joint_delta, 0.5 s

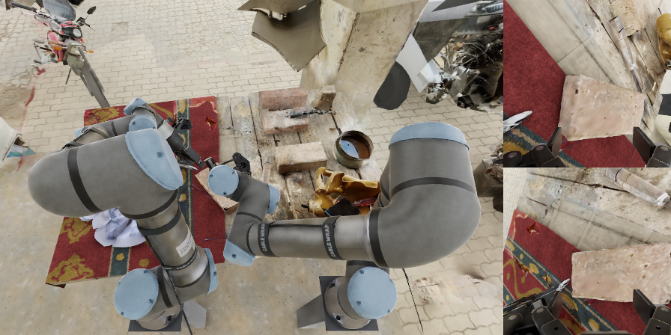R joints -16 -97 -124 -30 62 126, 390 125 155, 52 14 -84, -69 -50 -52, 87. L joints -69 -105 -110 -83 63 65, 470 212 110, -23 -58 -78, -53 -60 60, 88. Camera -106 16 990, 54 -1 -84, 0 -100 1

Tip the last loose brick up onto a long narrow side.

R567516360640449538501
